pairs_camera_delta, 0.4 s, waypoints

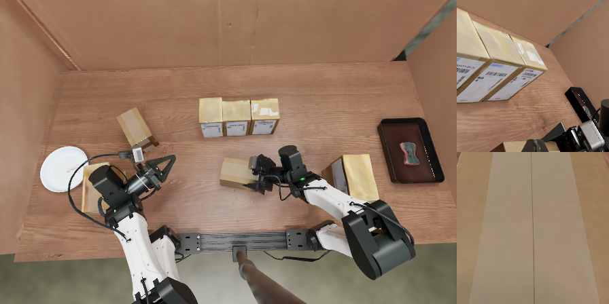R 70 80 846, -83 2 56, 21 -91 35, 79. L -170 21 702, 73 -62 30, 51 20 -83, 0. Camera 908, -1 -32 -95

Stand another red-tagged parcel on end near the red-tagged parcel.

R: position x=-3 y=-14 z=-19 rotation rx=+1.7 ry=-0.7 rz=+0.4 grip=-12 | L: position x=+0 y=+0 z=+0 rotation rx=-0.2 ry=+0.0 rz=-0.1
